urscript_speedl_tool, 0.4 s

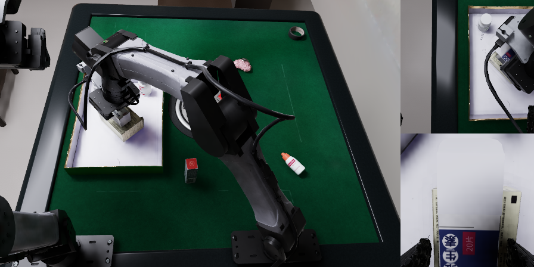R -176 636 456, -19 97 16, 68 1 73, 58. L -293 398 383, -1 88 48, 100 -2 4, 94. Camera 704, 6 85 52, 100 -7 0

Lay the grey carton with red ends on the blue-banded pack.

speedl(in_tool([-0.014, 0.031, -0.121, 0.00, 0.15, 0.05]), a=5) # right
rq_move(97) # right
speedl(in_tool([0.000, 0.000, 0.000, 0.00, 0.00, 0.00]), a=5) # left
rq_move(0) # left
